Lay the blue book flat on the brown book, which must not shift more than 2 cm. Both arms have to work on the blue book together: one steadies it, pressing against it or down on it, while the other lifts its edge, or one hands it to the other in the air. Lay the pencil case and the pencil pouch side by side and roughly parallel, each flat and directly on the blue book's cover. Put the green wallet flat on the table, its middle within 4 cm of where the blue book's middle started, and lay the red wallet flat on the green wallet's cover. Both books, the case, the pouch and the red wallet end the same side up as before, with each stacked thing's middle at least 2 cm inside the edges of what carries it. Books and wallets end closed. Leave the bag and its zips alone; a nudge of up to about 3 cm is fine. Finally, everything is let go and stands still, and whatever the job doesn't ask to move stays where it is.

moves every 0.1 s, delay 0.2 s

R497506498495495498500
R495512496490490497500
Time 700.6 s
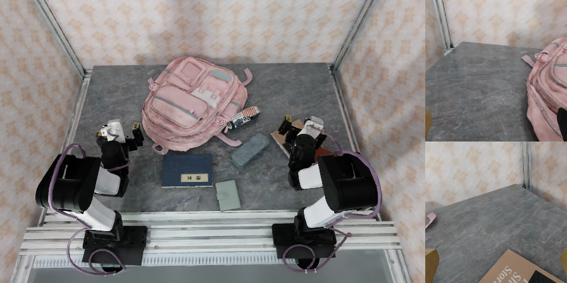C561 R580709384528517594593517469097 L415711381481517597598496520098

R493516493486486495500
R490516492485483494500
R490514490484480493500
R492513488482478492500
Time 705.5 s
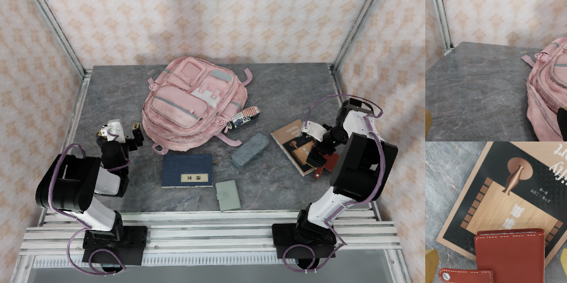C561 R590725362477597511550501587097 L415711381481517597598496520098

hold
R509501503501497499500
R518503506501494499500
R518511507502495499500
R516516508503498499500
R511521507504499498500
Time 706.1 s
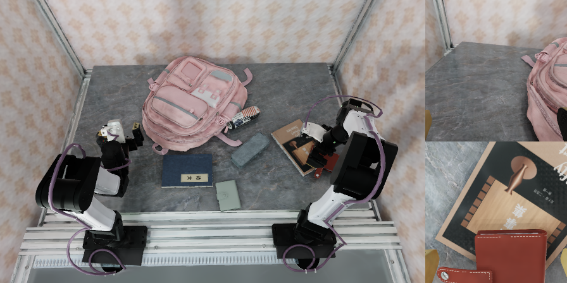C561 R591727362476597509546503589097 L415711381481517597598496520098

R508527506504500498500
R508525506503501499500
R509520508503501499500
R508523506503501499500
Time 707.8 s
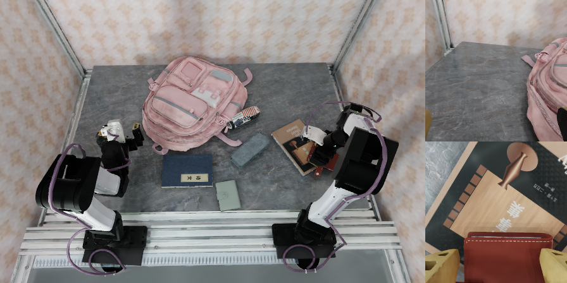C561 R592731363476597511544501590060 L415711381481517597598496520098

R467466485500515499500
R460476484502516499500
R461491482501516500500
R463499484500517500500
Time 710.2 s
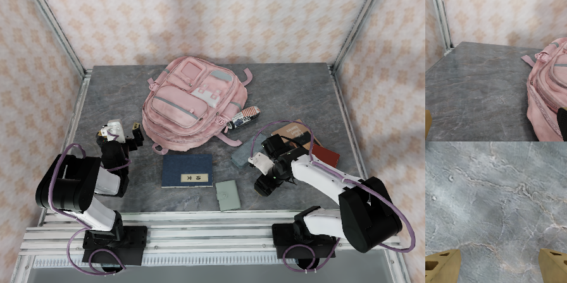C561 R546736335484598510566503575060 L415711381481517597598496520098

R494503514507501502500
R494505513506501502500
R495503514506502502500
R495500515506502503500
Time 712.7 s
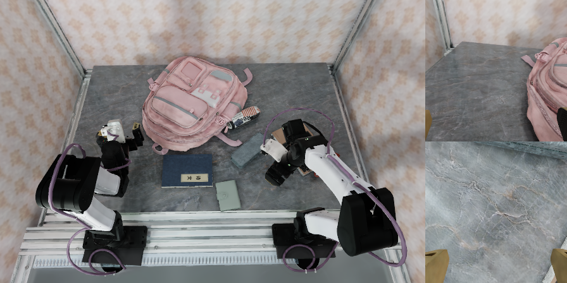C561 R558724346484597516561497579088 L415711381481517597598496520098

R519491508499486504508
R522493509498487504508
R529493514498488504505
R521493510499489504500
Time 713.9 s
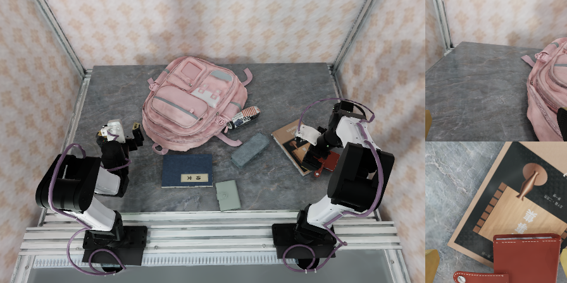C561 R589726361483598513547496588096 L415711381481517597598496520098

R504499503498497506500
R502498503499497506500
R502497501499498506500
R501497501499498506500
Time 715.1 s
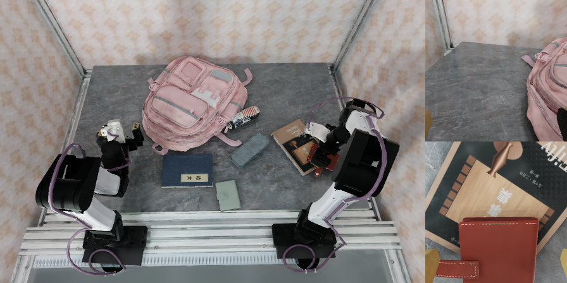C561 R595728364483598512547497588096 L415711381481517597598496520097

R493497496498498506500
R495498496498499504500
R496499497498499503500
R498499498
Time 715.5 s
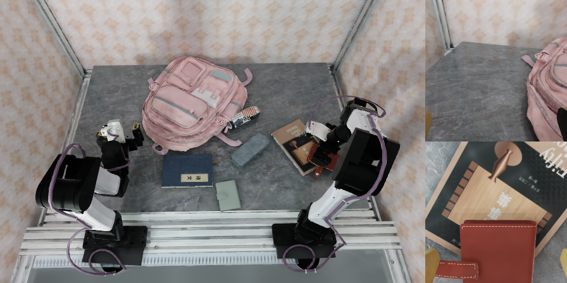C561 R594727364478597511545500589096 L415711381481517597598496520097

hold
hold
hold
hold
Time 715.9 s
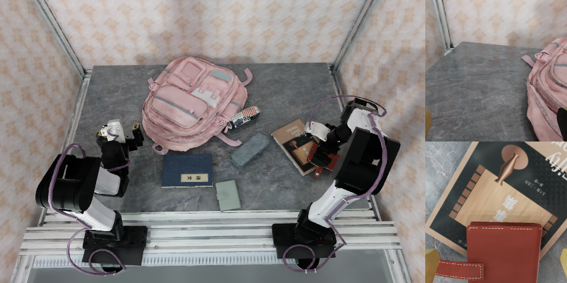C561 R594726364477597510545501589096 L415711381481517597598496520097

hold
R503503502501502499500
R504505504501504499500
R504508504501503499500
R504512504501503498500
R504515505501503498500
R504519504502503498500
R503522502501502498500
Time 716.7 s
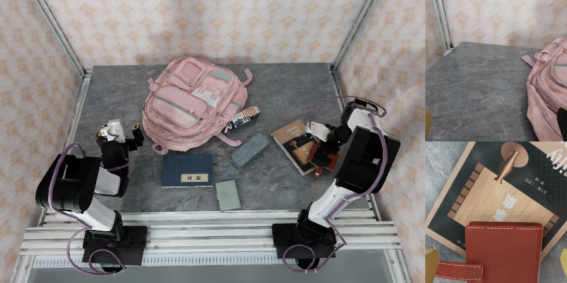C561 R594728364477597510545502589096 L415711381481517597598496520097

R502523501
R503521503502502498500
R503520503502502498500
R503518502502502498500
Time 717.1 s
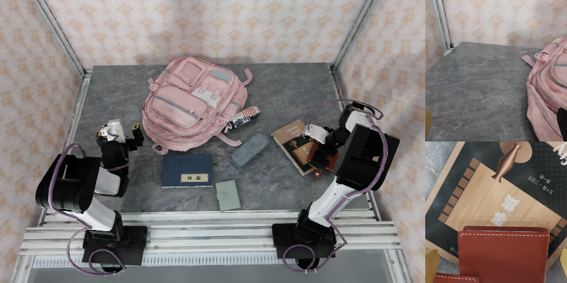C561 R594733364476597509546502589096 L415711381481517597598496520097

R503516502501502498500
R502513502501502498500
R502514501
R502514501501502498463
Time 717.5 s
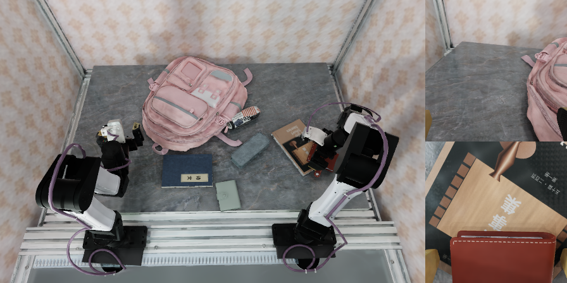C561 R594735364476597510546502589096 L415711381481517597598496520097

R502514500501502499463
R500511497499502499479
R500509496499502499482
R499506496498502499482
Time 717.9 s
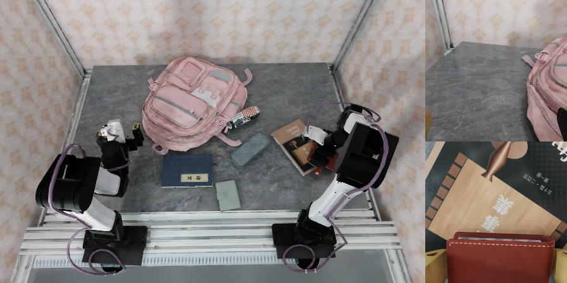C561 R595735366477597512546500589078 L415711381481517597598496520097

R499504495498502499482
R499486495
R498469495498502499490
R486465490498506499490
R474466486499510499490
R463473478499514499490
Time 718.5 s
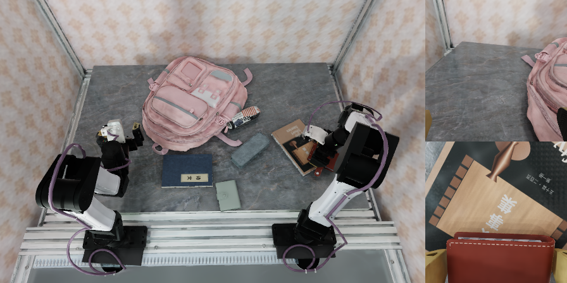C561 R594730365477597512548501588078 L415711381481517597598496520097

R455482473497513499490
R455488472496513499490
R459489475497513498490
R461493477499514498490
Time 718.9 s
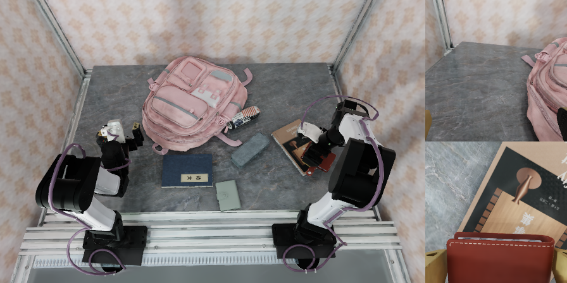C561 R580723359477596513555502584078 L415711381481517597598496520097

R463496477500515497490
R464499479501515497490
R465503484502515496490
R466506488504515496490
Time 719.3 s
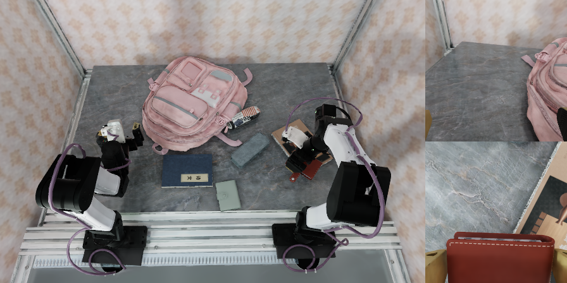C561 R568722351477597512560504580078 L415711381481517597598496520097

R467508492506515497490
R467510496508514498490
R467512500510513499490
R467513503511511499490
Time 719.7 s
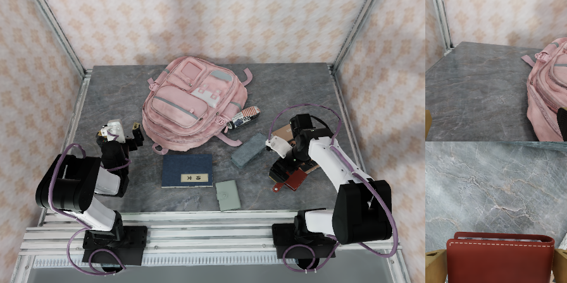C561 R555725343480597509565506576078 L415711381481517597598496520097

R476509507511510500490
R486511509511508500490
R493513510510506499490
R495516508509503499490
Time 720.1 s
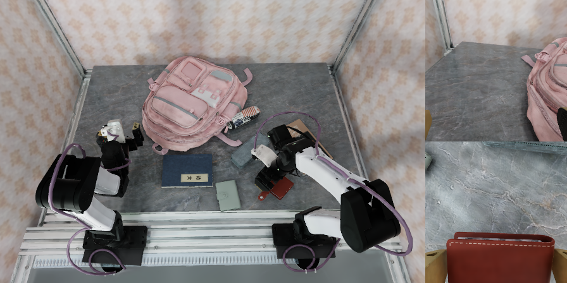C561 R546730339480597511568506573078 L415711381481517597598496520097

R495514508508501499490
R496513508507500499490
R497512508507500499490
R497511508507500499490
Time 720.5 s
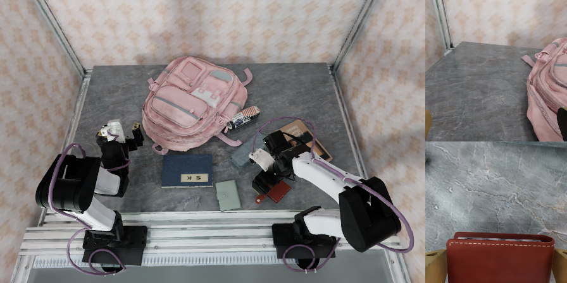C561 R545734337481598511568505573078 L415711381481517597598496520097

R497508508507500499490
R498508508507500498490
R499508508507501498490
R500510507506501498490
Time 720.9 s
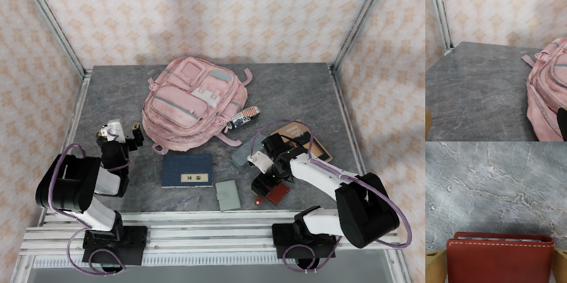C561 R544737337481598510566505575078 L415711381481517597598496520097

R501508508506501498490
R500505509507501499490
R500503509507501499490
R500502509507501499490
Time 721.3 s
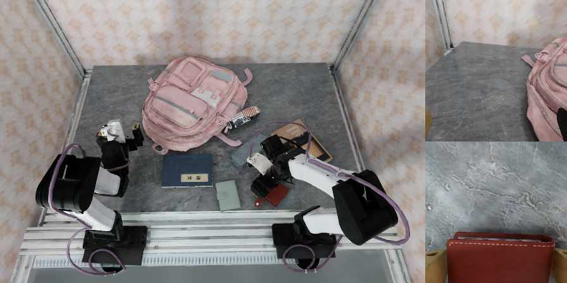C561 R544739336482598509566505575078 L415711381481517597598496520097

R500502509507501499490
R501502509507501499490
R500502508506501499490
R500501506505501499490
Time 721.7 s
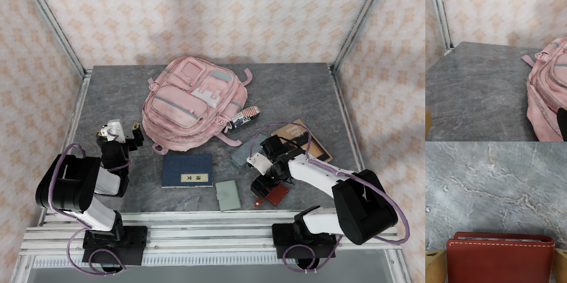C561 R544739337482598511566504575078 L415711381481517597598496520097

R500501504503501499490
R501500502
hold
hold
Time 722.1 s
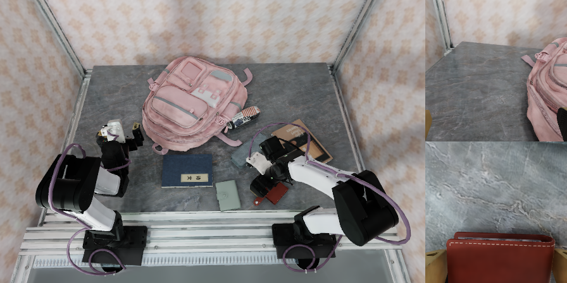C561 R544739339483597515567500575078 L415711381481517597598496520097

hold
R501500499500501500514 L505505497496505502500
L509510494493509504500
R501499499500500500516 L514515491489514506494
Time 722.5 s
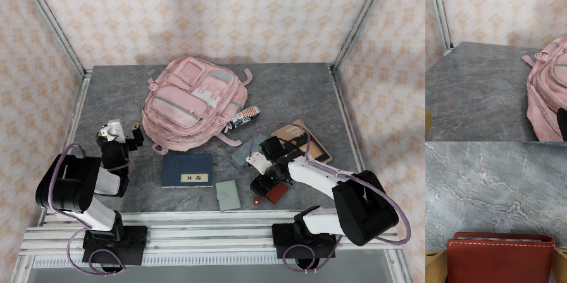C561 R544739339483597516567500574079 L415711381481517597598496520097

R500499498499500500505 L516518489488516508494
R500499498 L516520486486518509492
R500499498 L517521483484521510495
R500484498 L517519480484522511492
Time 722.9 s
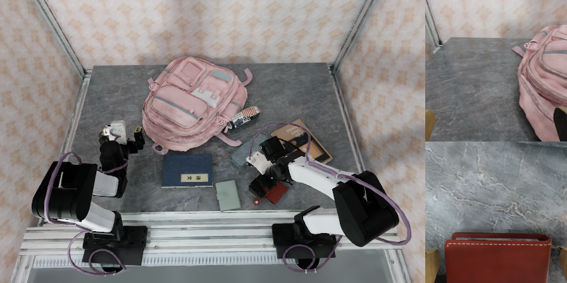C561 R544739339483597517567499574094 L419714380492524597600503507090

R500469498 L519519479484523511494
R499469500 L517519483487518508500
R497464500499501500500 L516520483486518508494
R497467495495503499500 L515516484487519508494
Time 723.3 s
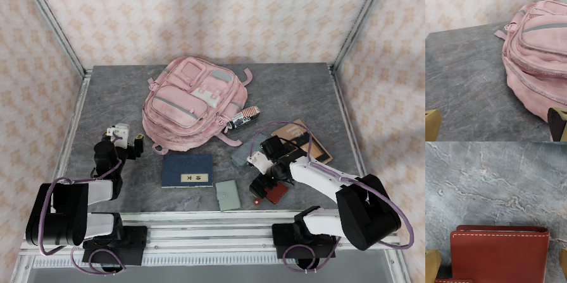C561 R544733339482597518567499574094 L423717374508536593598512487081

R492465497495505499490 L516510484488521509492
R487464502496507501490 L517505485489523510495
R484474504496510501474 L518504486489524510492
R483483504494514501480 L518505484488524510494
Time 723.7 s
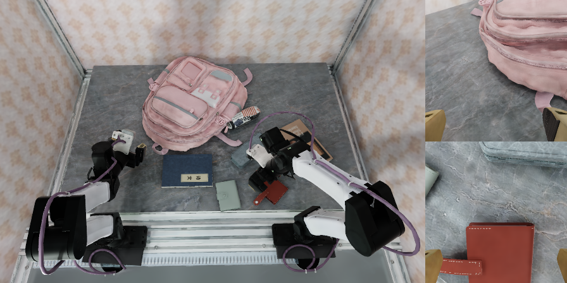C561 R542725340482597516570501572085 L426721370518547587594517471073

R480492504492516501469 L518507482487524510492
R479494505491519501479 L518507481487524510494
R475494508492519502469 L517506481488524510494
R473493510493519502480 L516506481488523510500
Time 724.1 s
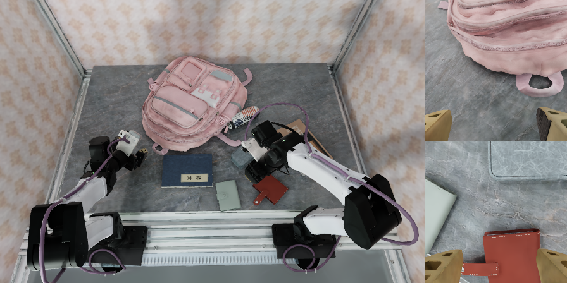C561 R536721341483598513578506562046 L430723366529559575584522450063

R470497511493518502472 L516507480487523509500
R469500511493518502483 L516510479486523509500
R469504510493517502482 L517512478485523509500
R469505510494517503490 L518511477485524509500
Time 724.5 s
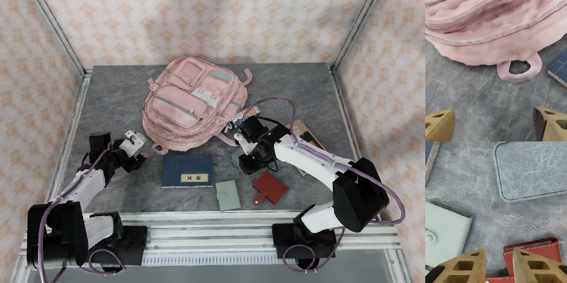C561 R527722344484598508588511546006 L432724362535571561569525432060

R469506511494518504500 L519510477485524509500
R468505512494518504500 L518509477485524509500
R466507515495518505500 L517510476484523509500
R463508514495518506500 L515511476484522510500
